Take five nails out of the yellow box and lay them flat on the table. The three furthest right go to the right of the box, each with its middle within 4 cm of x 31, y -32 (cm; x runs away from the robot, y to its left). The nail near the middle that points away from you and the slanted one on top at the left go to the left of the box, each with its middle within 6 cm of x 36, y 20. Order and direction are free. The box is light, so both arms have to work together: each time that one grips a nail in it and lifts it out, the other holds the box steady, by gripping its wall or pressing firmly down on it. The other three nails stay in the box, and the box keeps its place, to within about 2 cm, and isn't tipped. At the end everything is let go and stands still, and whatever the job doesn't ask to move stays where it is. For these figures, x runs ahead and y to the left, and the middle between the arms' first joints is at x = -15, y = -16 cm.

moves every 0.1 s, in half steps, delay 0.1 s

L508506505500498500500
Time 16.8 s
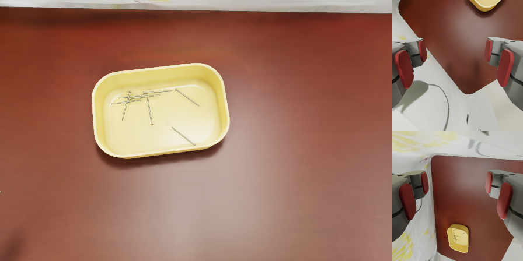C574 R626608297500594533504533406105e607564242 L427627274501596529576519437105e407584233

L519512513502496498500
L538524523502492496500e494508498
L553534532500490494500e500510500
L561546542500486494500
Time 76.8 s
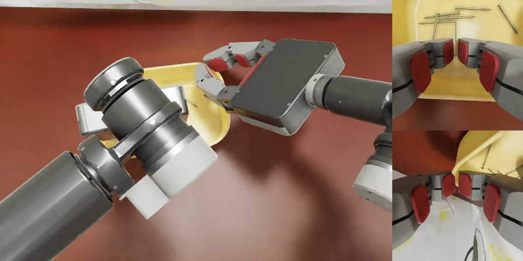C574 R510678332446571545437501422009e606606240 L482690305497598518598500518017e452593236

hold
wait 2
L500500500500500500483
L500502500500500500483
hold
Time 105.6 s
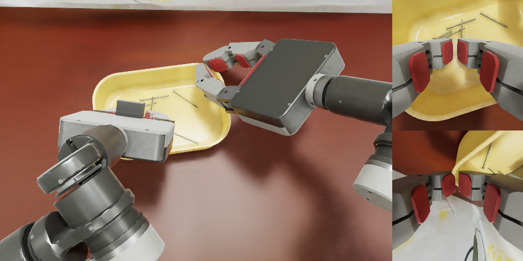C574 R510678332446571545437500422009e606606240 L481689310506591540599500483016e437619227

L502500504500506500500e506506496
L504500504500508500500
L502500502502506500500
L500500502502504500500
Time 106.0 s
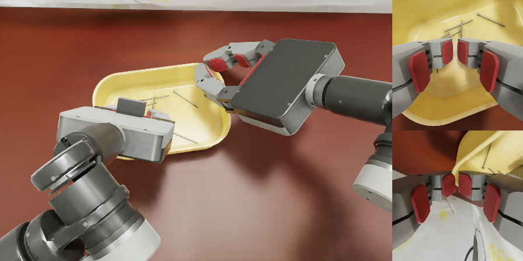C574 R510678332446571545437500422009e606606240 L482689311509591541597500478016e437619227

L502500504500506500500
L502500504500508500500
L502500504502508500500
L502500504502508500500
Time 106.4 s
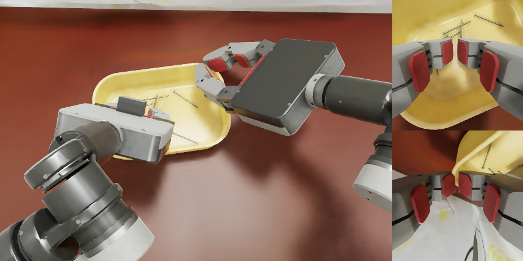C574 R510678332446571545437500422009e606606240 L482689311511591541596501473016e436619227

hold
hold
hold
hold
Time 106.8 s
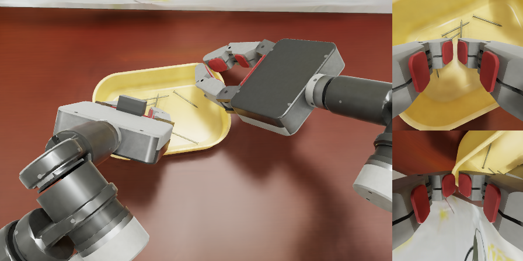C574 R510678332446571545437500422009e606606240 L483689312512590541595501470016e435619227

hold
L502500502500512500500
L504500502502522502500
L502500502502524502500
L502500502502524502500
L502500502502522502500
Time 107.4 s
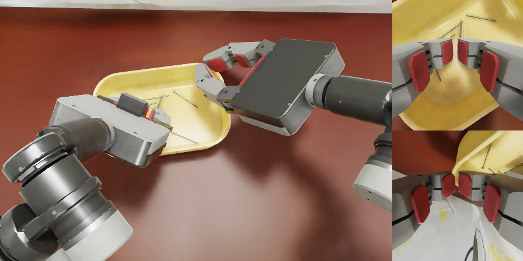C574 R510678332446571545437500422009e606606240 L484689312518590540589502455016e431619227

L502500502502524502500
L502498502502524502500
L502498502502524502500
L502498502504524502500
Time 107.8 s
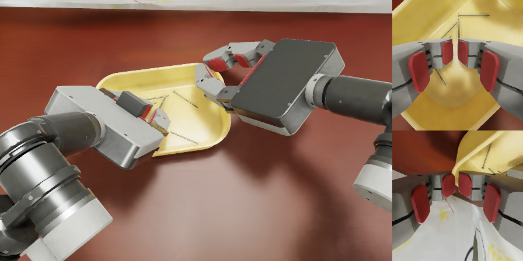C574 R510678332446571545437500422009e606606240 L485689312523590538581504441017e427617228

L502498502504522502500
L502500500502522502500
L502500500502524502500
L502498502504524500500
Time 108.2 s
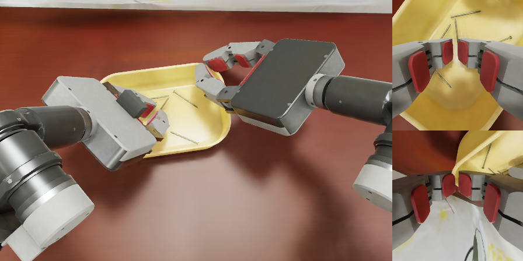C574 R510678332446571545437500422009e606606240 L486689312529589534566507426017e424615229

L502498502504524500500
L502500500502522502500
L502500500502522502500
L506498506502514500500
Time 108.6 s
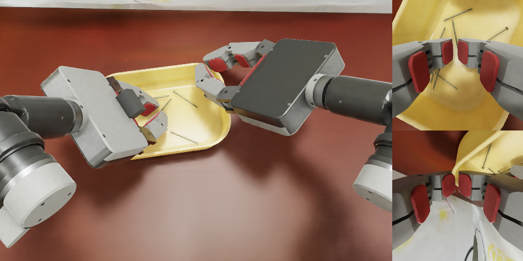C574 R510678332446571545437500422009e606606240 L487689312535589530552509415017e422612230

L511498509
L508498503
L506498504
L508500505
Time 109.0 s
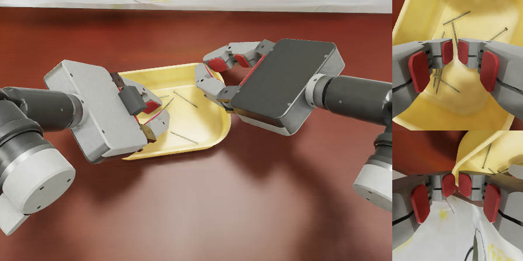C574 R510678332446571545437500422009e606606240 L488689313536589529549509413017e423610231

L508500505
L508500505
L508500505
L508498503
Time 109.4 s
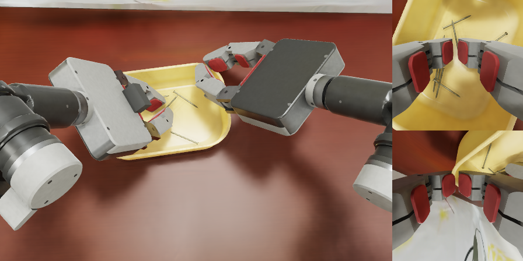C574 R510678332446571545437500422009e606606240 L489689314536588529549509413017e424609232

L506498504502500498500
L504500504
L504500502
L506500504
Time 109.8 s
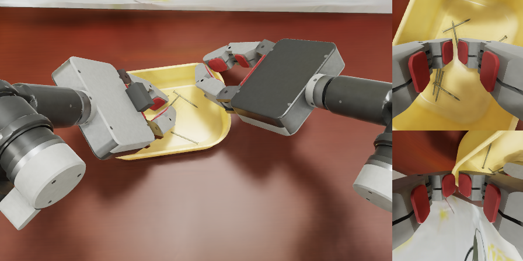C574 R510678332446571545437500422009e606606240 L491689315537588530549509413017e425609232

L504500504
L504498502
L504498502
hold
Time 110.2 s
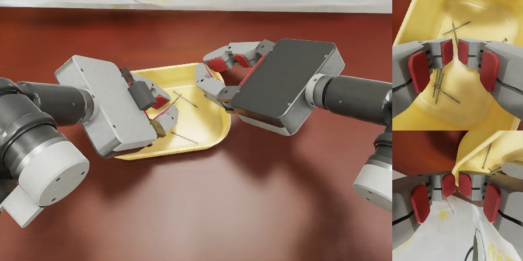C574 R510678332446571545437500422009e606606240 L492689315537588530549509413017e426609232

L502500502
L504500504
L504500504
L504500502
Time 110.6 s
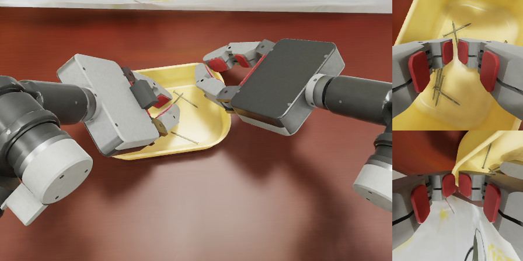C574 R510678332446571545437500422009e606606240 L492688316537588530549509413017e426608232

L504500502
L504500502
L504500502
hold
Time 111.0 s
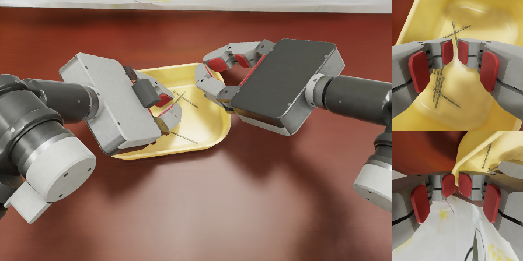C574 R510678332446571545437500422009e606606240 L493688316537588530549509413017e427608233

hold
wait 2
L500500506500498500500
L503500508500496500500
L502498506
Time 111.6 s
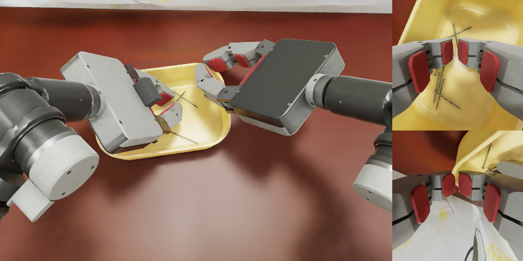C574 R510678332446571545437500422009e606606240 L494688317537588531550509414017e428608233

L502498506500496498500
L504500506
L502500504500496500500
L502500504
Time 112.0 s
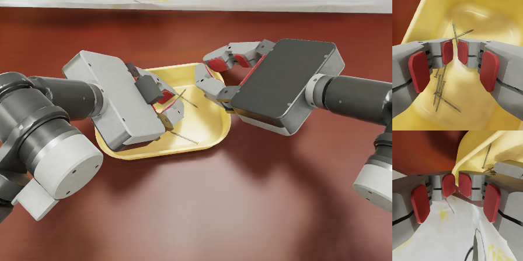C574 R510678332446571545437500422009e606606240 L494688318536588532552509415017e429607233

L504500504502498500500
L504500504
L504502502500498498500
L502500504
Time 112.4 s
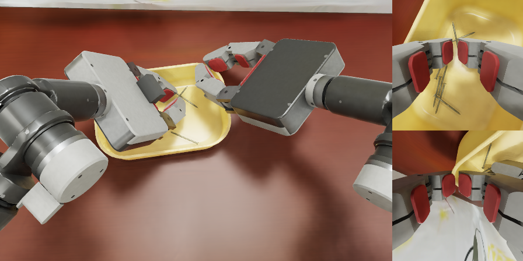C574 R510678332446571545437500422009e606606240 L495688319536587533553510416017e429608233

L502500504
L502500504500496500500
L502500502
L504500502
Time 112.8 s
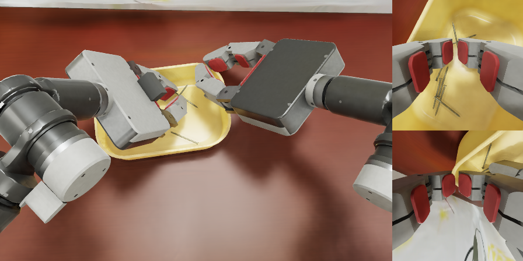C574 R510678332446571545437500422009e606606240 L495688320536587534555509417017e430608233

L504500504500498500500
L502500504
L502500504500498500500
hold
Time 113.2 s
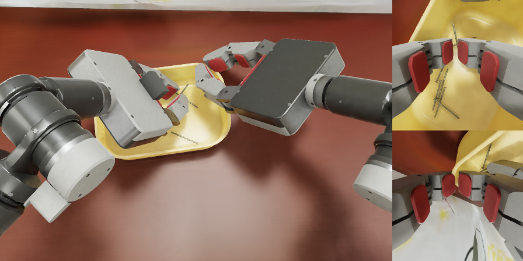C574 R510678332446571545437500422009e606606240 L496688321536587534556509418017e431608233

hold
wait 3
L500500500498498502500
L500502500496498504500
L502500500496500506500
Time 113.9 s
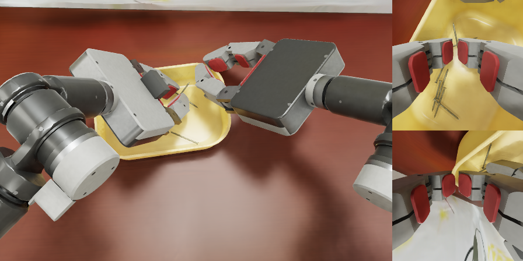C574 R510678332446571545437500422009e606606240 L496688321534588534557509419017e432606234

L502500502496500506500
L502500502496500506500
L500500500494500506500
hold
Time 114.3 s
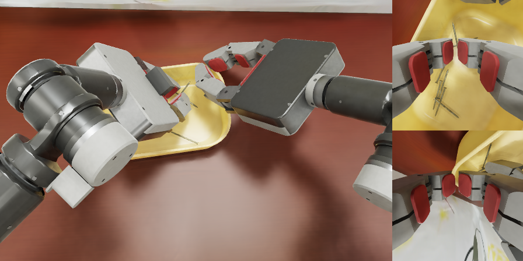C574 R510678332446571545437501422009e606606240 L497688321531590532557509418017e437602235

hold
hold
hold
L500498500
L500496500
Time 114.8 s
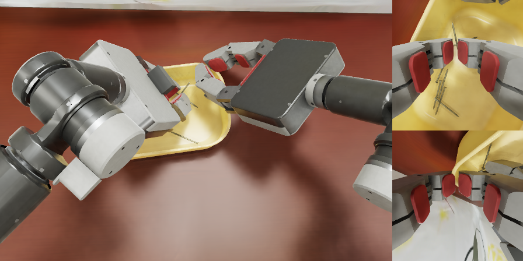C574 R510678332446571545437501422009e606606240 L497689321529591530556509418017e439599236

L500496500
L500496500
L500496500
L500496500
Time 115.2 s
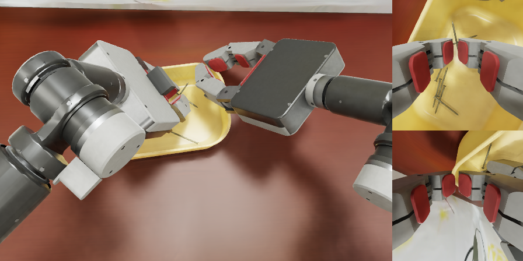C574 R510678332446571545437501422009e606606240 L496689320529591530557509418017e439599236

L500496500
L500496500
hold
hold
